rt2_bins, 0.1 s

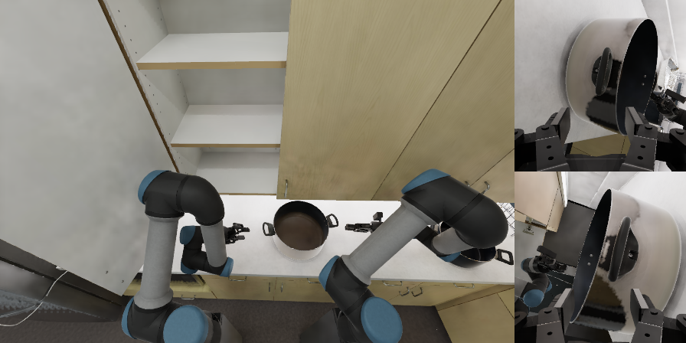R 429 -410 154, 21 96 -18, 28 -24 -93, 50. L 390 137 204, 24 -82 -53, 23 -48 85, 50. Camera -83 62 1161, 68 0 -73, -3 -100 -2

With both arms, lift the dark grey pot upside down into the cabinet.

0 129 128 127 131 131 127 106 129 126 126 126 126 128 105
